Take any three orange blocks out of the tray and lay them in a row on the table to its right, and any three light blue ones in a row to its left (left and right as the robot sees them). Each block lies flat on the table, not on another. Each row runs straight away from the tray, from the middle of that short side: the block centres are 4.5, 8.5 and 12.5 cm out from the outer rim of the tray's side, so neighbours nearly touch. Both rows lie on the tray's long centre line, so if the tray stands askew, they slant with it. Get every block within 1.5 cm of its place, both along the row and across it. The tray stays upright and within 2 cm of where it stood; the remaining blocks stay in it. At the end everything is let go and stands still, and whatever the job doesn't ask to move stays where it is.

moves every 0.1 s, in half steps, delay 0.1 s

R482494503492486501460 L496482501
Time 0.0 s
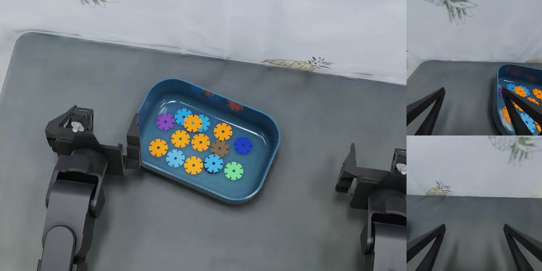C570 R570738325515539591599497485100e564733205 L458736342516536592599497484099e429733224

R466490503484474502460 L490464501
R465472507486468498460 L479448505
R465462513490468497476 L465442511506500501500
R464464513489468495492 L449456513507498503500
R461472510485468496500 L441468512507498505500
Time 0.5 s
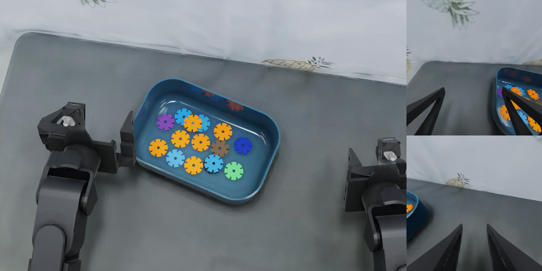C570 R560737325492553585599499510041e572731209 L455731341517538591598494484099e427733225

R461472512487468496500 L443482510
R462470514487468494500 L441486509503498506500
R461474510487468494500 L441492509
R463476511487468494500 L443496508
R463486509485468492500 L439498509
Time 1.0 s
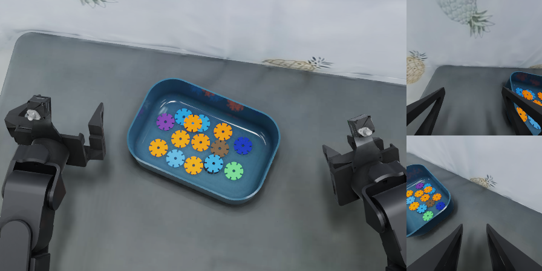C570 R548731326470564570592499540040e581727221 L444727343517536592599495484099e419731225

R463490511486470490500 L437504509
R461494510484470490500 L437508509
R459496510484468490500 L438508507
R463496511486468488500 L436510505
R465498511486470486500e537456574 L436510505
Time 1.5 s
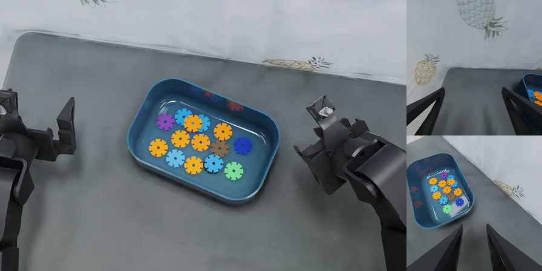C570 R536729326457575550575499566040e586722236 L432726345517534592598495483099e411728226

R463502509486470486500e539448577 L454512503497498505500
R469506508485468482500 L474512500
R461506510485470482500 L488510498
R455506510487472482500e508448582 L488510498
R441500509490470485500e503440589 L488510500
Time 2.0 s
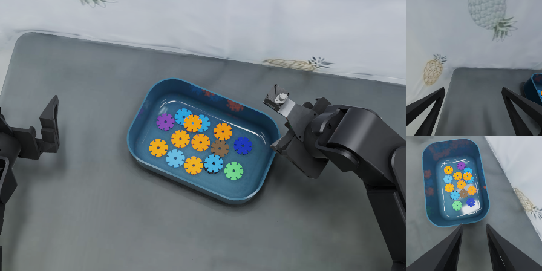C570 R525729327456585528553499585040e590712254 L427726345517534592599496484099e408727226

R453500509491468479500 L488510500
R459504510489470477500 L490506499
R445504510491470481500e471442583 L494502499
R441500510493470481500e472432585 L496502501
R458500514494470475500
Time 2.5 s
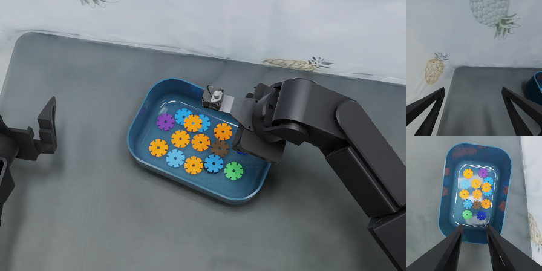C570 R510729328465593510525499597040e585699274 L426727345516536592599497484099e407726225

R453502513495472479500
R445504508495472480500e445436570
R449502509497472478500e447424570
R462498520502472473500
R473498512500486486500
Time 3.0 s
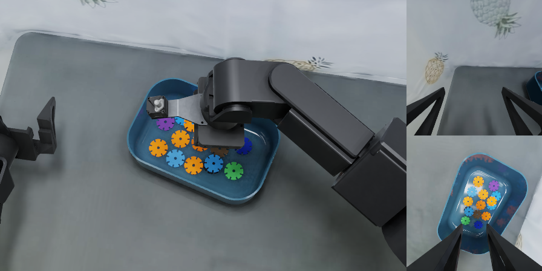C570 R497729329482598501496499600040e574684291 L425727345516536592599497484099e407726225

R475506506498488488500e462450534
R481508507500484484500e463436538
R484498518505484479500
R479496509501490492500
R488508504499494494500e476460518
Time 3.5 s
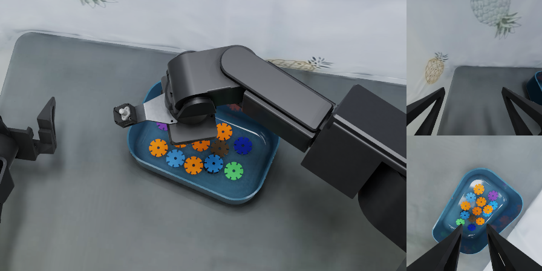C570 R489729330492600500480499598040e562673299 L425728345516536592599497484099e407726225

R497512507501496492500e479452519
R504504516504494487500
R493504507501494492500
R488508504501496494500e471464512
R493508507501496494500e472454514
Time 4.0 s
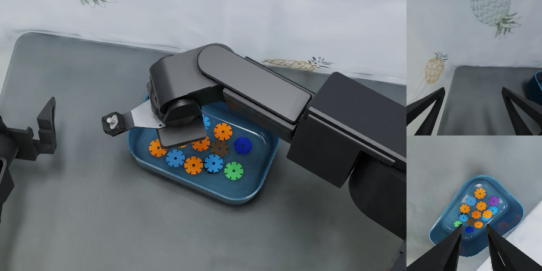C570 R486732329496600499473500596040e556667302 L425728345516536592599497484099e407726225

R502500514505494489500
R501500510
R503502504
R505500505
R505500505
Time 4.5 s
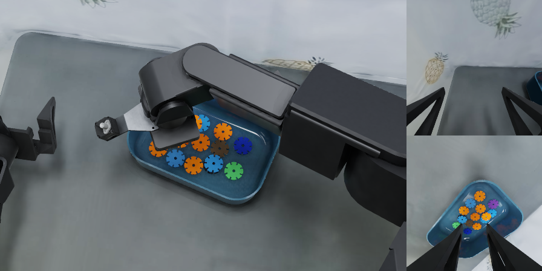C570 R484732330499600500470500595040e552662303 L425728345516536592599497484099e407726225

R507500507
R505500505
R505500505
R503498504
R503498504
hold
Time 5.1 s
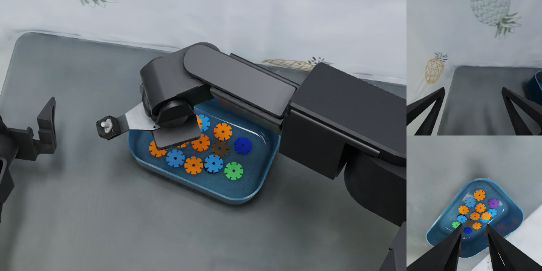C570 R485733330500600500470500595040e552662303 L425728345516536592599497484099e407726225

hold
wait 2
R494512501496508513500
R488524504494516527500
R493534505492520529500
R498544498488520530500
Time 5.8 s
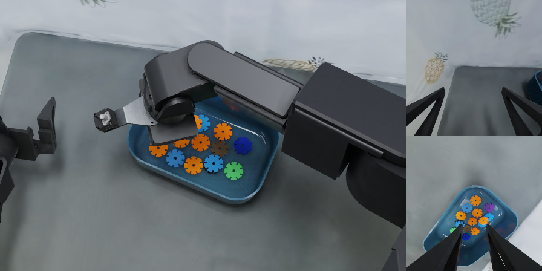C570 R482733332488599499475498597040e554664303 L425728345516536592599497484099e407726225

R492544497492520531500
R490538499493520533500
R493536493495512519500
R497536492497504505500
R491528491
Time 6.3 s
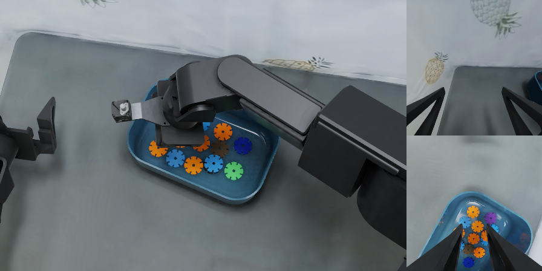C570 R480741333467594498489499599040e560673299 L425728345516536592599497484099e407726225

R491526493
R486526488
R488528486
R490528487
R492530485
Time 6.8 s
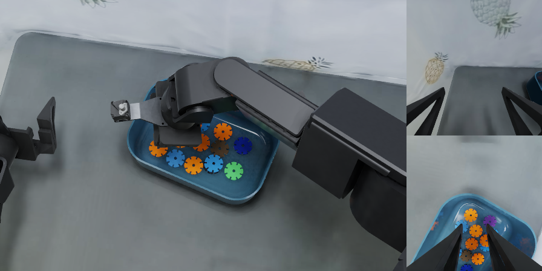C570 R479744334466594498490498599040e558675299 L425728345516536592599497484099e407726225

R494524487
R494520485
R496516486
R494514485
R496514484
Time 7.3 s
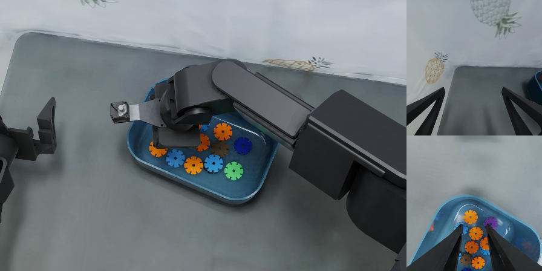C570 R479746334466594498490499600040e557676299 L425728345516536592599497484099e407726225

R496514484
R494510489
R497504494
hold
hold
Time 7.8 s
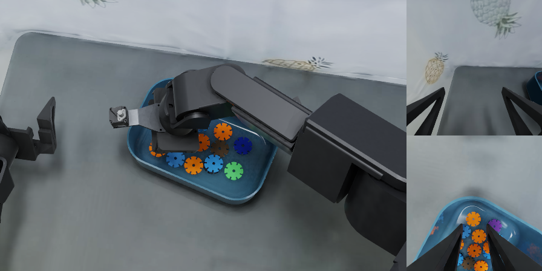C570 R478748332466594497490500599040e557677299 L425728345516536592599497484099e407726225

hold
R496514499498502500500
R493524497498504498500
R491526495
R493522497500502500500
R496516501500504500500
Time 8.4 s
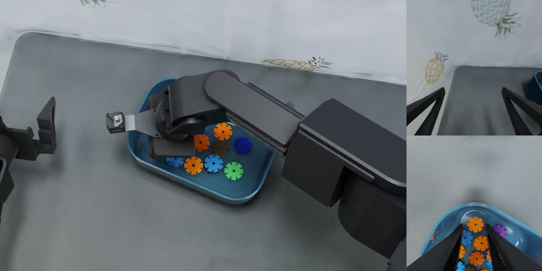C570 R476751331466594496491500600040e555679298 L425728345516536592599497484099e407726225

R498514500
R496516499
R498516500
R500516500
R502510500
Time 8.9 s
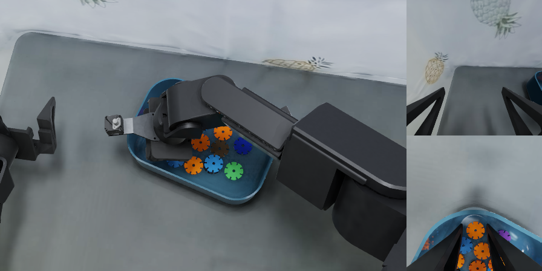C570 R475755331465594497492500600040e553680298 L425728345516536592599497484099e407726225

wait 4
R500500500
R500498500
R500498500498502500485
R500498500500502500485
R500498500500500500492
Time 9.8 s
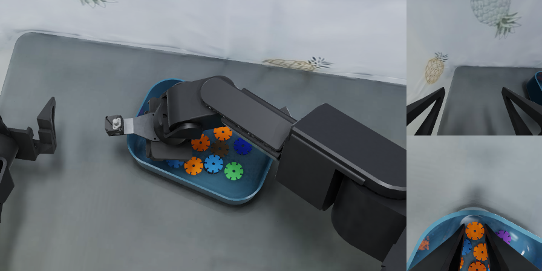C570 R476755331466594497492500600031e553681298 L425728345516536592599497484099e407726225

hold
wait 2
R510468501500500500506
R521438503
R516444510
R510460525507500503500
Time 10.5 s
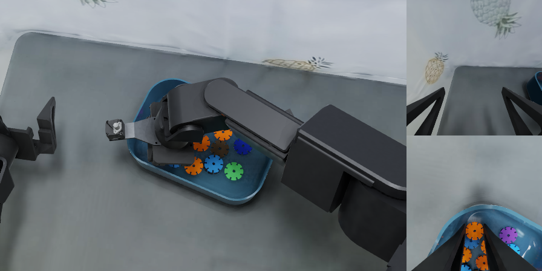C570 R477752328467594494492504600030e555680297 L425728345516536592599497484099e407726225

R501474520
R498480516
R498480514
R498480516
R498482514
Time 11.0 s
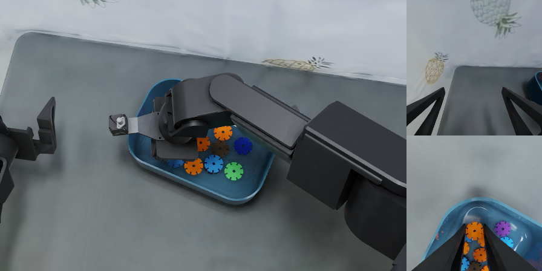C570 R478750330467594495492502600030e557679298 L425728345516536592599497484099e407726225

R499488510
R501496504
hold
hold
R527480492500502500500
R555462486500504500500
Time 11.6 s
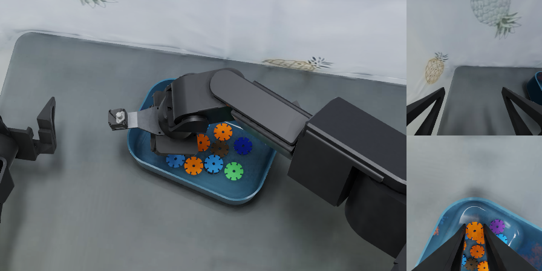C570 R478748331467594496492501600030e559678298 L425728345516536592599497484099e407726225

R575454485502504502500
R573452486
R561450477500502502500
R559450477
R564456479502502502500
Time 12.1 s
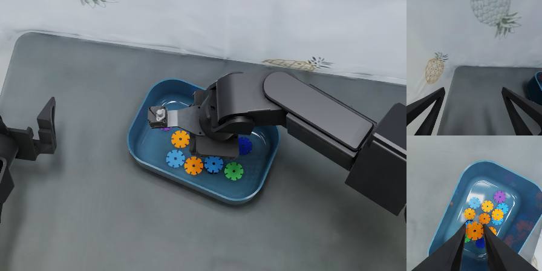C570 R495737327466594497497502600030e577675294 L425728345516536592599497484099e407726225

R564460483e568492468
R542474484e545498475
R540482480500502502500
R555488472
R549492477498502500500
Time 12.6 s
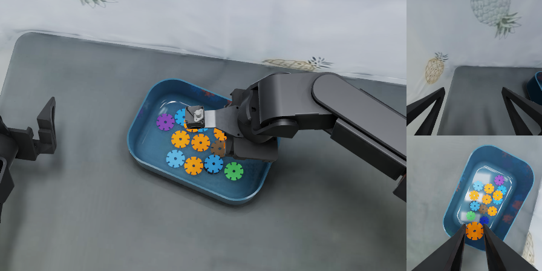C570 R508729323466594500498500600030e591672288 L425728345516536592599497484099e407726225

R556498480498506498500
R555498472
R545500473
R555514476498504500500
R556522470498504502500
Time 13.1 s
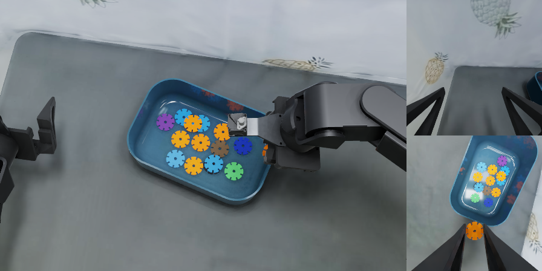C570 R522726320467594501502499600030e603669280 L425728345516536592599497484099e407726225

R544526471
R537550477496504499500
R523566480
R517560477494502501500
R516568486494508499500e499542480
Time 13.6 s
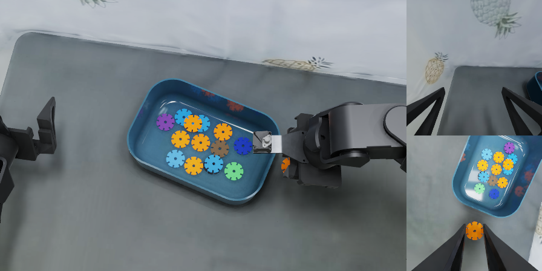C570 R530733316465594502502498600030e608672274 L425728345516536592599497484099e407726225

R511570494498506498500e492544485
R504570485492504499500
R500558488494504499500
R497548494
R498548488
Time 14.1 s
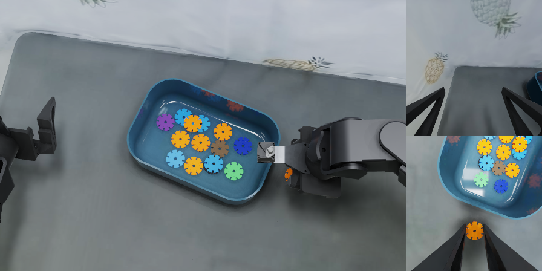C570 R532745316466594504505498600030e608678271 L425728345516536592599497484099e407726225

R498544486
R498538486
R498536486
R500536486
R500528486
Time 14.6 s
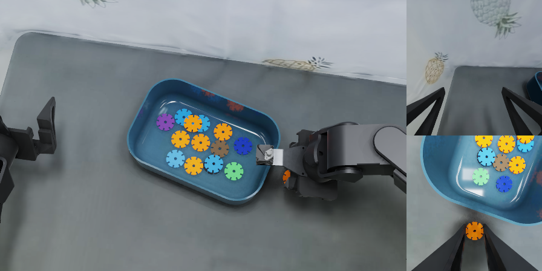C570 R532750317465594504507498600030e606681271 L425728345516536592599497484099e407726225

R498528486
R498532486
R498532484
R499526482
R498522484
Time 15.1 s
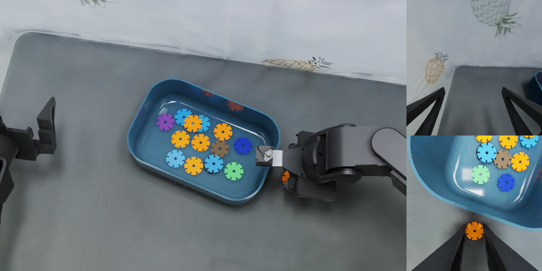C570 R532752317465594504507498600030e606682271 L425728345516536592599497484099e407726225

R498520484
R498520484
R498520484
R498518486
R499510492
R501504496
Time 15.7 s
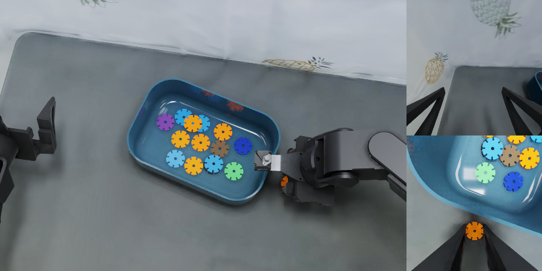C570 R532755315466594503507500600030e605683271 L425728345516536592599497484099e407726225

hold
hold
R500502498500502500514
R500502498500502500511
R500500498500500500506
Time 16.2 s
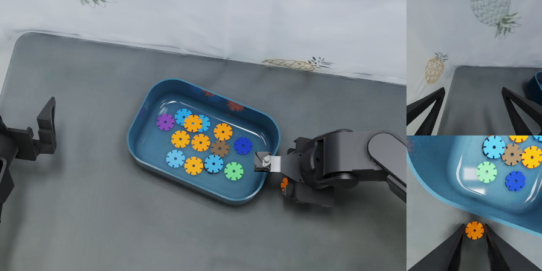C570 R532755315466594502507500600037e605683270 L425728345516536592599497484099e407726225

hold
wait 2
R502480502
R502462502
R497440508502516500500
R501430522503532495500
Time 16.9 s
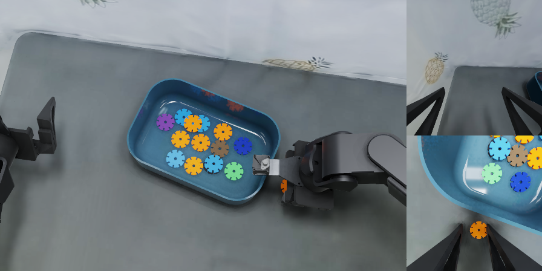C570 R531753313467594501510503599040e606683270 L425728345516536592599497484099e407726225

R495420523506532497500
R489418522506532497500
R481424525504534497500
R472428528504534499500
R454440533504532499500
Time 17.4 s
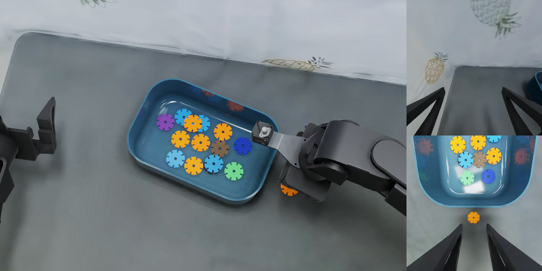C570 R532740317477597510544501590040e607682269 L425728345516536592599497484099e407726225

R436450533502530502500
R432464534502530500500e447496556
R439474537502532498500e444486559
R444482532499530494500
R439490529497532496500
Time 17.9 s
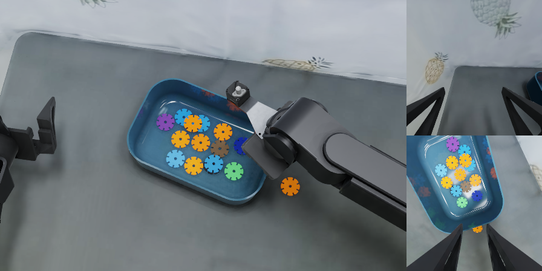C570 R519733324484597516571501570040e596683279 L425728345516536592599497484099e407726225

R442496531497534496500e429486553
R446500532495534497500e429476555
R451496537497532494500
R449498540497536496500
R449510536497536496500
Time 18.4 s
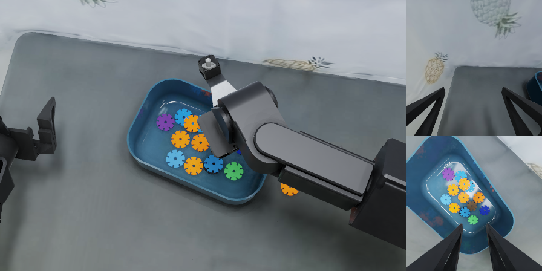C570 R506734330492598516591501542040e578683290 L425728345516536592599497484099e407726225

R451512535498536498500e421476538
R454518535498536498500e422472535
R466512543503534493500
R478506531502522498500
R487512522512518500500
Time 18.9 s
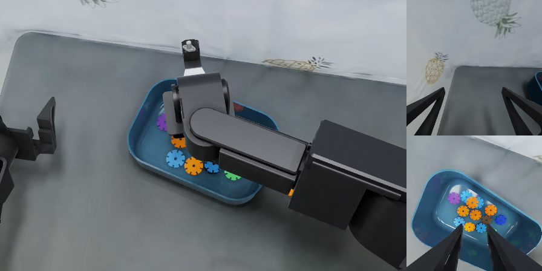C570 R494739337498599515599500513040e559683296 L425728345516536592599497484099e407726225

R493518523526522500500e479516495
R491534505512514502500e483520492
R485530494
R494526501
R501520504
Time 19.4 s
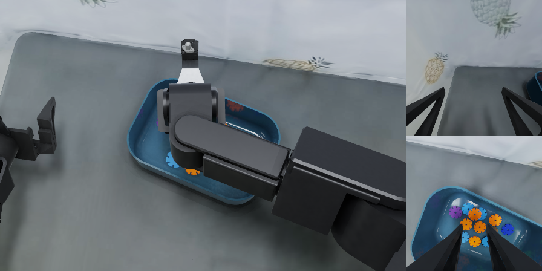C570 R493743342500596528600500502040e555686295 L425728345516536592599497484099e407726225

R498518500
R494516501
R494516501
R494516501
R496510501
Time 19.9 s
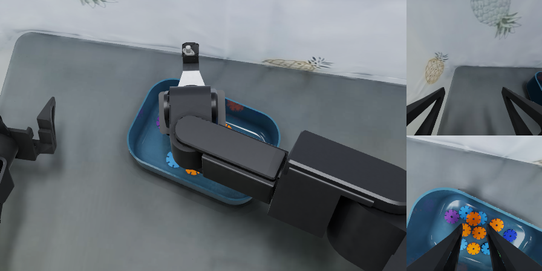C570 R493747343501596528600499502040e554687294 L425728345516536592599497484099e407726225

R496504499
R494498501
R494498501
R494498499
R496498499
